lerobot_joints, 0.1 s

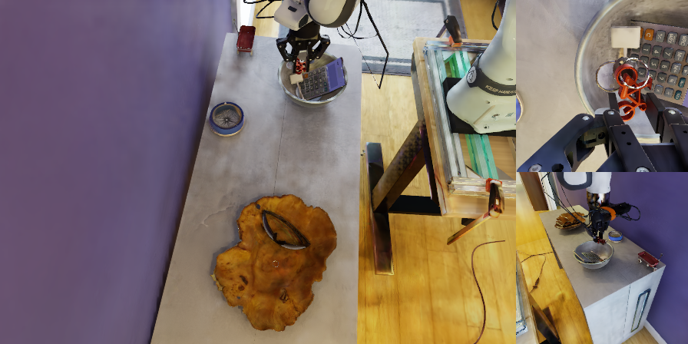R joints 19 14 -25 -140 24 149 -127, 467 -54 124, -2 11 -99, -98 -18 0, 31. Camera 531 664 899, 3 -45 -89, -100 -8 0
{"j1.pos": 18.7, "j2.pos": 13.7, "j3.pos": -25.4, "j4.pos": -140.2, "j5.pos": 24.2, "j6.pos": 149.0, "j7.pos": -126.8, "grip.pos": 36}

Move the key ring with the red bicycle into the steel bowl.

{"j1.pos": 18.2, "j2.pos": 15.6, "j3.pos": -24.5, "j4.pos": -139.7, "j5.pos": 25.8, "j6.pos": 150.1, "j7.pos": -127.9, "grip.pos": 0}
